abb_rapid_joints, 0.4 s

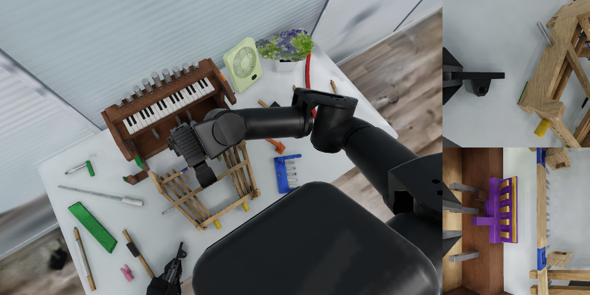R joints -46 -22 66 -101 70 -25 87, 451 -3 148, 51 -1 -86, 1 100 0, 24. L joints 66 23 8 -127 -8 7 -32, 135 213 20, 49 -52 -70, -73 -68 0, 9. Camera 163 28 848, 26 -16 -95, -52 -85 0
T_ROB_R: MoveAbsJ [-46.1,-22.0,65.5,-100.9,70.0,-24.7,87.3], vmax, fine, tool0;
T_ROB_R: g_MoveTo 24.1;
T_ROB_L: MoveAbsJ [66.3,23.1,8.1,-127.3,-7.9,6.8,-31.8], vmax, fine, tool0;
T_ROB_L: g_MoveTo 9.1;

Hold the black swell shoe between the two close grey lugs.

T_ROB_R: MoveAbsJ [-42.7,-28.8,66.0,-115.3,71.3,-24.6,89.3], vmax, fine, tool0;
T_ROB_R: g_MoveTo 48.7;
T_ROB_L: MoveAbsJ [71.8,25.0,12.6,-132.5,-8.3,0.5,-32.9], vmax, fine, tool0;
T_ROB_L: g_MoveTo 0.0;
